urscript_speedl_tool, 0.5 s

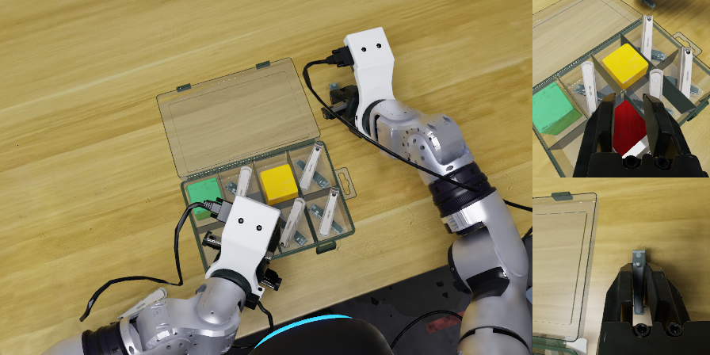R 99 897 381, -33 74 58, 93 15 34, 11. L -3 843 195, 30 58 76, 92 2 -38, 24. Camera 918, 0 96 28, 100 0 0

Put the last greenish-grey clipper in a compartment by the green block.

speedl(in_tool([0.025, -0.078, -0.088, 0.06, 0.12, -0.13]), a=5) # right
rq_move(255) # right
speedl(in_tool([-0.047, -0.051, -0.063, -0.32, -0.16, 0.24]), a=5) # left
rq_move(164) # left
